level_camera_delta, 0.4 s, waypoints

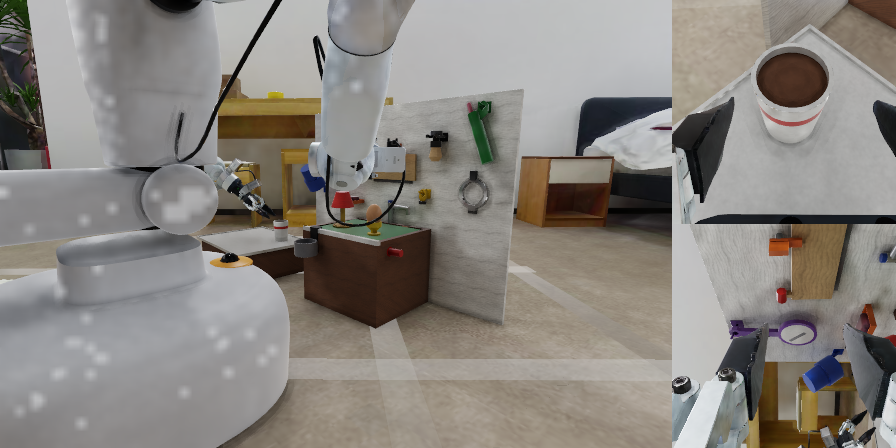R 95 6 893, 27 0 96, 0 100 0, 41. L -255 233 1414, 76 64 -6, -8 0 -100, 78. Camera 448, 0 18 98, 100 0 0

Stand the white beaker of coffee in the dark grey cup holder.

R500500500500500500501 L534537502500500500501
